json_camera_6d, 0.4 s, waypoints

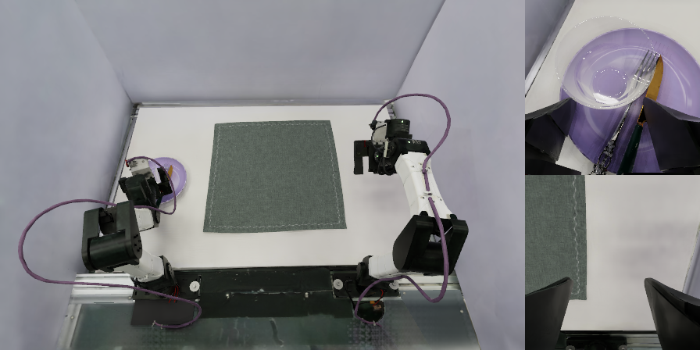R 352 -21 937, -2 2 100, 100 -3 2, 91. L -404 36 1042, -32 -49 81, 94 -28 19, 92. Camera 957, 0 -51 -86
{"right": {"position": [0.352, -0.021, 0.937], "rotation": [-0.030, -0.999, 0.021, 0.999, -0.030, 0.016], "gripper": 0.091}, "left": {"position": [-0.404, 0.036, 1.042], "rotation": [-0.133, -0.823, -0.552, 0.940, -0.282, 0.194], "gripper": 0.092}}

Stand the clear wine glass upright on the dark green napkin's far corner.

{"right": {"position": [0.352, -0.021, 0.937], "rotation": [-0.030, -0.999, 0.021, 0.999, -0.030, 0.016], "gripper": 0.091}, "left": {"position": [-0.413, 0.009, 1.047], "rotation": [-0.137, -0.787, -0.602, 0.937, -0.301, 0.180], "gripper": 0.092}}
